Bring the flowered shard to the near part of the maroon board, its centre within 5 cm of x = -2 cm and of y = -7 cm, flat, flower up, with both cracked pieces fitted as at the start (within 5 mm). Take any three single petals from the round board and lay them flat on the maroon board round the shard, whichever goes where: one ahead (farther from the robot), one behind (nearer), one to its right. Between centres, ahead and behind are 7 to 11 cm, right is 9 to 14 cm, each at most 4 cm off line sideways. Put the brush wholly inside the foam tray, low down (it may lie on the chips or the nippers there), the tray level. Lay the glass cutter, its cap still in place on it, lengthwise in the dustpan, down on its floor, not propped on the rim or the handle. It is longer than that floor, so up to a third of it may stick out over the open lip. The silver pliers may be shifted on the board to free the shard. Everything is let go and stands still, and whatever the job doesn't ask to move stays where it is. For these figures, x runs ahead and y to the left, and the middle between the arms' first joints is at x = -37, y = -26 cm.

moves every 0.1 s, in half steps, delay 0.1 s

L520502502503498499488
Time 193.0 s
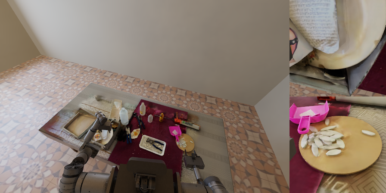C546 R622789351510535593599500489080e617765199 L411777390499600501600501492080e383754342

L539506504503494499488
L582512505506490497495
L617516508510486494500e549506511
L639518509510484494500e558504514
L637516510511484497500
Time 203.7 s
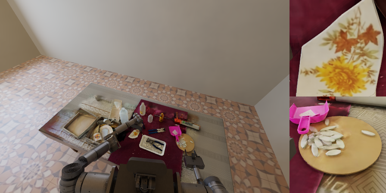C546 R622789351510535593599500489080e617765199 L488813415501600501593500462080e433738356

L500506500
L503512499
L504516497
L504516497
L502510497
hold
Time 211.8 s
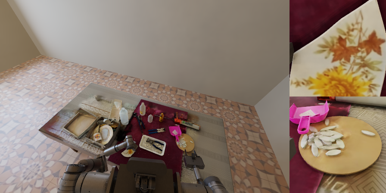C546 R622789351510535593599500489080e617765199 L479815364505600508581500442076e412773327

L505506491
hold
hold
L500500500500500500514
L500500500500500500505
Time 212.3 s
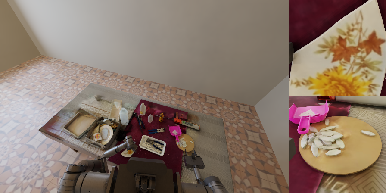C546 R622789351510535593599500489080e617765199 L479816363505600508582500442077e414775324

hold
hold
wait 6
L500484504
L501468507
L497446517500498500500
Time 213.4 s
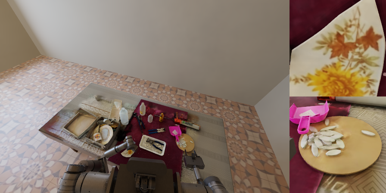C546 R622789351510535593599500489080e617765199 L479815363505600507581500442081e414775324

L492428523e532484520
L464424535500488500500e516482525
L438428541498478499500
L414432550497474501500
L403434554496472503500
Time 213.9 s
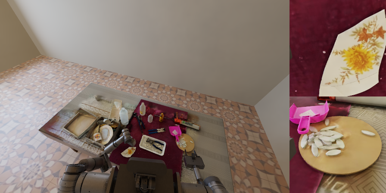C546 R622789351510535593599500489080e617765199 L469798370504600505587499451081e416770331

L401434554496472503500e453460551
L401432554497470501500e442454555
L398434555498472503500
L407438551496474503500
L437456535497482501500
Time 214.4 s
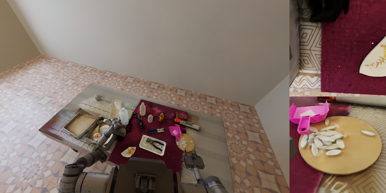C546 R622789351510535593599500489080e617765199 L444781382501600501597499474081e406761341

L459472523500488500500e450466527
L480488512e458476518
L484496507
hold
hold
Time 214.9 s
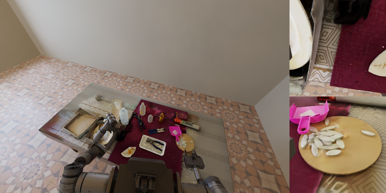C546 R622789351510535593599500489080e618766200 L436777386500600500598500483081e399756346

R498500512494496499478
R495502525488492498478
R492494555476486493492
R486496577464480491500e550580668
R487480601462476490500
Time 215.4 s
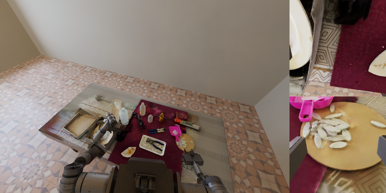C546 R620794356504552585600497497061e623772215 L436777386500600500598500483081e399756346

R488478608462474490500
R489474613462474490500
R487478612460474489500
R485478613460474489500
R482480609459474491500
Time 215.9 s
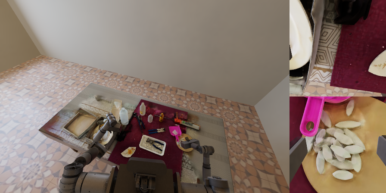C546 R617794380493583555597493524060e634779275 L436777386500600500598500482081e399756346

R481482607458474493500
R481484604457474492500
R475508582469482494500
R469530563483490497500
R473542531492494498500
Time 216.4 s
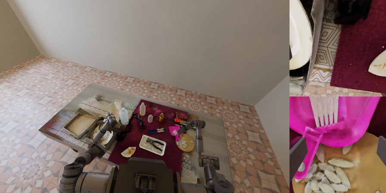C546 R612796403491597522590498544060e630761317 L436777386500600500598500482081e399756346

R478536515
R488522505
R496508500
hold
hold
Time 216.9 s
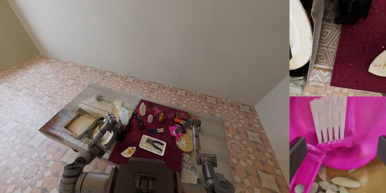C546 R609802406491598519589499546060e626760320 L436777386500600500598500482081e399756346

R495516502500498500500
R486530504500496500500
R479544504499494502500
R475550507499492502500
R481542505
R486530504
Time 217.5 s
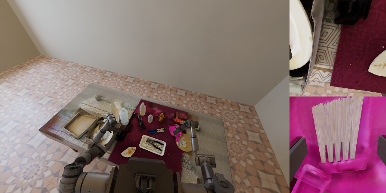C546 R605811408490598519587499550060e624761319 L436777386500600500598500482081e399756346

R495516502
R498504499
R500500500500500500469
R500500500500500500469
R500500500500500500487
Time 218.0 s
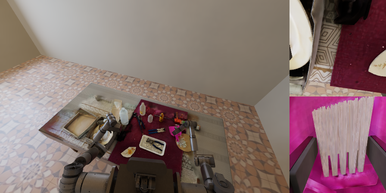C546 R604814408490598519587499550039e623762319 L436777386500600500598500482081e399756346

R500500500500500500490
R500500500500500500490
R500500500500500500490
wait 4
R497484505
R492470509
R492442507
R493422501
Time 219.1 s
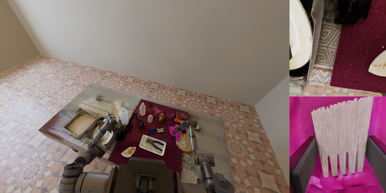C546 R603810408490598518586500550039e622761320 L436777386500600500598500482081e399756346

R456440484503492502490
R416468466505486503490
R390492450505480503490
R379500446504478505490
R374502443503478504490
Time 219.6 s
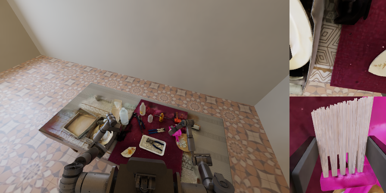C546 R582799400485597520579499561039e615763319 L436777386500600500598500482081e399756346

R371502444503478504490
R371502444504478505490
R373502445504478505490
R374502443504478505490
R372500442504478505490
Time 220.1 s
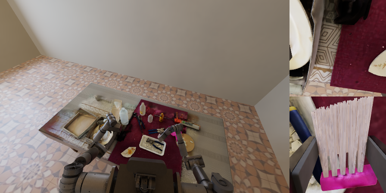C546 R553800387479596520567500574039e602768314 L436777386500600500598500482081e399756346

R372500442504478505490
R372500442503478506490
R394508452502482505490
R418516463501486503490
R456538480502492501490
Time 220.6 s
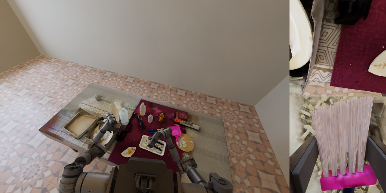C546 R523801374471594519553499585039e589771308 L436777386500600500598500482081e399756346

R483556490
R499550493e519512490
R503532495e521506500
R506516501
R502506501
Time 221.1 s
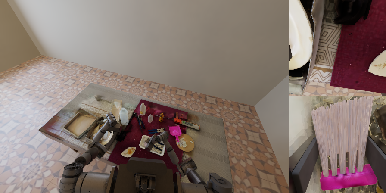C546 R519811371470594518550499586039e589774305 L436777386500600500598500482081e399756346

hold
hold
R500498500500500500514
R502500501500500500512
hold
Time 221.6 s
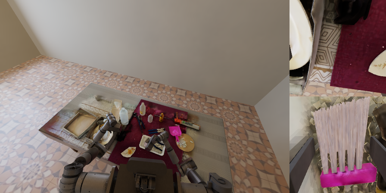C546 R519811372470594518551499586049e589774305 L436777386500600500598500482081e399756346

hold
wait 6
R501484498
R504468497
R498448520500514500479
R491436541502528501479
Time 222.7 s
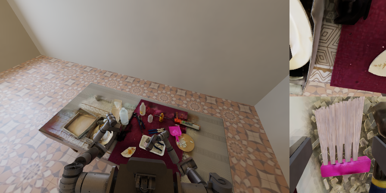C546 R520807372471594518553499585045e588772307 L436777386500600500598500482081e399756346

R468444578503550502492
R455460605505566503500e437442552
R448464609504566505500e435430558
R454468610503564502500
R459500585502540501500
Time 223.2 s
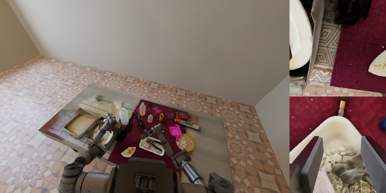C546 R512797399486593535592499539032e575759318 L436777386500600500598500482081e399756346

R464528560502518501500
R482538536500508500500
R488532521e498484515
R496518511e505490512
R504504505
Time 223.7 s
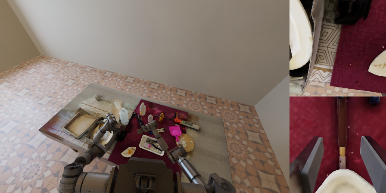C546 R507803408488592536595500532032e568751323 L436777386500600500598500482081e399756346

hold
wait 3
R497516510
R492532518
R492544523
R491548525
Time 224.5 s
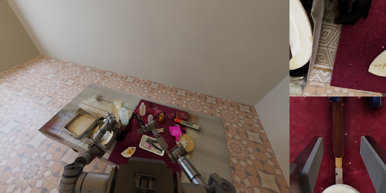C546 R507808411488592537595500532032e568750324 L436777386500600500598500482081e399756346

R492538518
R492528514
R496514507
hold
R498500499500500500470
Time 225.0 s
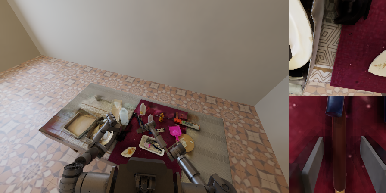C546 R505815415488592537595500532031e565745326 L436777386500600500598500482081e399756346

R500500500500500500470
R500500500500500500489
R500500500500500500492
R500500500500500500492
R500500500500500500492
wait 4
R482498495498496499492
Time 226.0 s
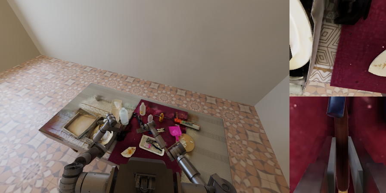C546 R505815415488592537595500532010e565745326 L436777386500600500598500482081e399756346

R465496492497494498492
R473468499
R496440516507500492492
R523438504505504498492
R559444497503506499492e559532506
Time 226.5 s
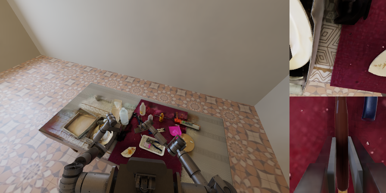C546 R499808413487593535594500534010e570739333 L436777386500600500598500482081e399756346

R610466493503514499492e589560493
R632484482501516503492
R653494485500516500492
R654492488500518500492
R653492494500518500492e588550467
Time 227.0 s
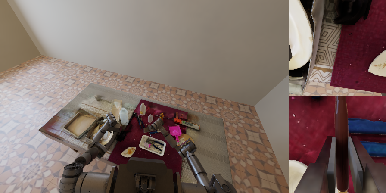C546 R528800409492592538597499522010e593751332 L436777386500600500598500482081e399756346

R652494498500518500492e577546461
R646502502499518502492
R650504511498516499492
R652504519498516499492
R651504525500518500492e566508477
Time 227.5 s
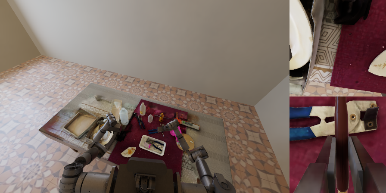C546 R566799410498593538600499508010e615758325 L436777386500600500598500482081e399756346

R652506528500518500492e556506479
R647510528497518501492
R621518526497514501492
R591524526500510500492
R552544522500506500492
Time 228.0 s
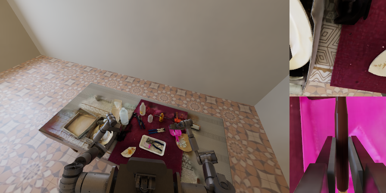C546 R600802417503593537600500494010e628759321 L436777386500600500598500482081e399756346

R520562521
R505550512e477512496
R499534506e477510496
R494516503
R498504499
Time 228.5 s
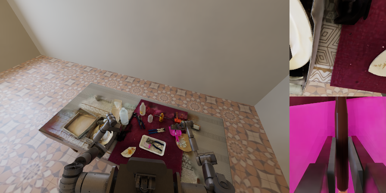C546 R605813421503593537600499492010e627760320 L436777386500600500598500482081e399756346

hold
hold
R499500502500500500518
R499500502500500500518
R500498500500500500508
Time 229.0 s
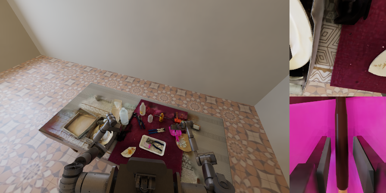C546 R605813421503593537600500492027e627760320 L436777386500600500598500482081e399756346

hold
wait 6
R499480497
R499460493
R520440472497486498500
R543430453491472495500
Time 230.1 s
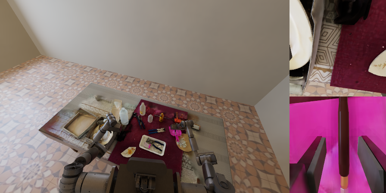C546 R605808418502594535600499495027e629759319 L436777386500600500598500482081e399756346

R583452430484454491500
R608476414481440489500
R624486407479438488500e587484459
R623486404477436487500e579482462
R616486404476438489500
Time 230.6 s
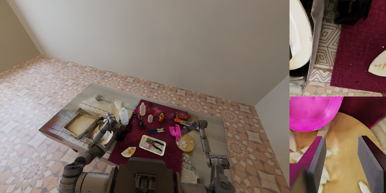C546 R630798395496599516585495553027e649754313 L436777386500600500598500482081e399756346

R618486404477438487500
R589508431484452491500
R559532455488468493500
R520544481493484496500
R497548501
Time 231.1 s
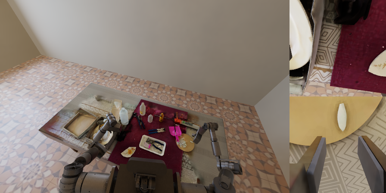C546 R648801380500600501558499581027e662750306 L436777386500600500598500482081e399756346

R492530502
R497508498e488510500
Re491508500
R496502500
hold
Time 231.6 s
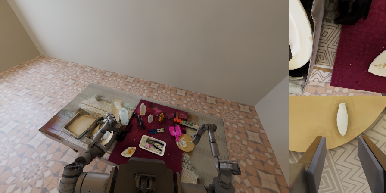C546 R647806380501600501558499582027e660753305 L436777386500600500598500482081e399756346

hold
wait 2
R497516505
R492532509500498500500
R491538509500496500500
R490538506
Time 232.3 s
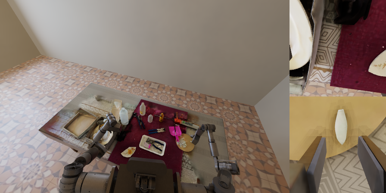C546 R646810381500600501557499582027e659754305 L436777386500600500598500482081e399756346

R491530504
R494520503
R497510501
hold
R498500499500498500482
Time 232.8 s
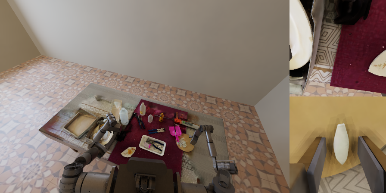C546 R645815382500600501556499583027e657755305 L436777386500600500598500482081e399756346

R498500499500498500482
R500502500500500500494
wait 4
R500500500500500500505
hold
hold
R504488497
R507472495
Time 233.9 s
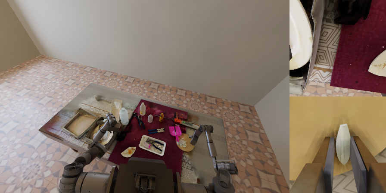C546 R645815382500600501556499583013e657755305 L436777386500600500598500482081e399756346

R504450493
R499432493
R454450472504498505500
R410474447508496511500
R391494429507494513500
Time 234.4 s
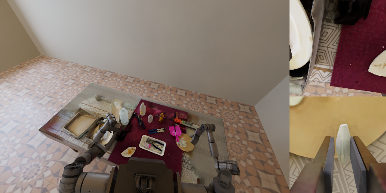C546 R639803377497600503555499583013e658755304 L436777386500600500598500482081e399756346

R384498425507496513500
R379498425507496513500
R379498425508494514500
R376498426508494514500e453550457
R377498424507494513500e446550461
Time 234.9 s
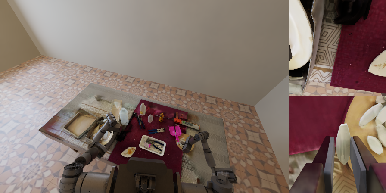C546 R608801359485598510552499585013e652766293 L436777386500600500598500482081e399756346

R374496427507494513500
R373498431507494513500
R371498439507494513500
R371498444506494510500
R367500451504496509500
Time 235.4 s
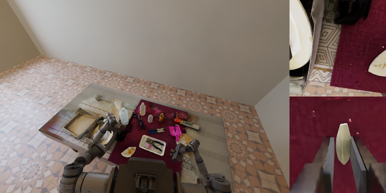C546 R576800342475596515549499587013e637776286 L436777386500600500598500482081e399756346

R363500458504496509500
R360500467503494506500
R359500473502494505500
R355502480502494505500
R354502487
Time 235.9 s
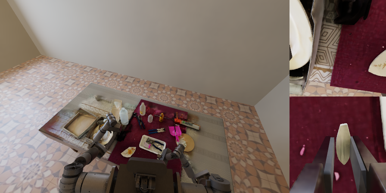C546 R541801333469594517547499588012e614782288 L436777386500600500598500482081e399756346

R354502491
R353502493500496500500
R353504493
R353502493501494503500
R354502491
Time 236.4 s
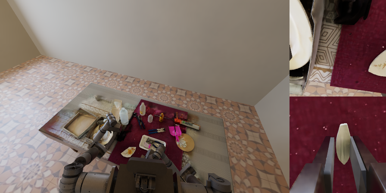C546 R501804332468593517545499589012e584778292 L436777386500600500598500482081e399756346

R355502492
R375508494
R396514494500496500500
R434534499e469478515
R461550504e496490516
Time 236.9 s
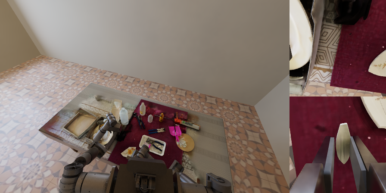C546 R474807332467593516543500590012e565772293 L436777386500600500598500482081e399756346

R488544509
R495528504
R497512501
hold
hold
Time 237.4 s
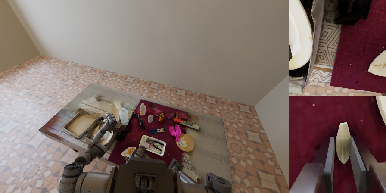C546 R470814333467593517543499590012e565771295 L436777386500600500598500482081e399756346

hold
R500500500500500500514
R502500501500500500507
hold
hold
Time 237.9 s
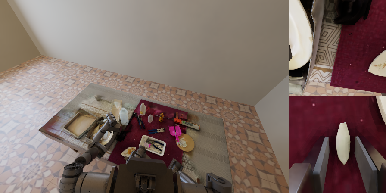C546 R470814333467593517543499590021e565771295 L436777386500600500598500482081e399756346

hold
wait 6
R503480499
R505460496
R529438505498506499500
R553426516497510498500
